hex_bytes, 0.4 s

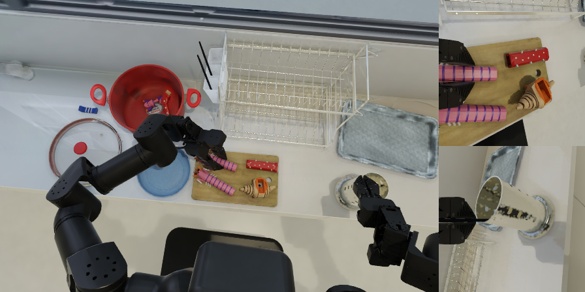R 429 839 146, 21 71 68, -97 21 9, 5. L 5 980 240, 48 86 -18, -35 0 -94, 29. Camera 1019, 0 96 29, 100 0 0

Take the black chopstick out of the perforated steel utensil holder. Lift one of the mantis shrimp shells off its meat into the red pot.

6D080A6BA80080B7FBFFF8F98016667F88027FCFFF
